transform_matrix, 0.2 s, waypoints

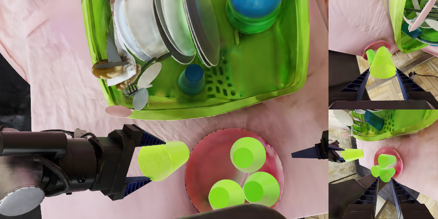R 186 -272 197, 8 60 -79, 4 -80 -60, 37. L 230 10 195, -4 -72 -69, 78 -46 43, 76. Camera 182 1 974, 18 -4 -98, -21 -98 0
right matrix: 0.996 0.042 0.078 0.186 -0.014 -0.797 0.604 -0.272 0.087 -0.603 -0.793 0.197; gripper: 0.037
left matrix: 0.626 0.779 -0.042 0.230 0.521 -0.457 -0.721 0.010 -0.581 0.430 -0.692 0.195; gripper: 0.076

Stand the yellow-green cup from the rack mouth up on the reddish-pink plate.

right matrix: 0.992 0.082 0.094 0.182 0.018 -0.838 0.546 -0.287 0.123 -0.540 -0.833 0.182; gripper: 0.036
left matrix: 0.628 0.774 -0.085 0.235 0.539 -0.512 -0.669 0.002 -0.561 0.374 -0.738 0.193; gripper: 0.036
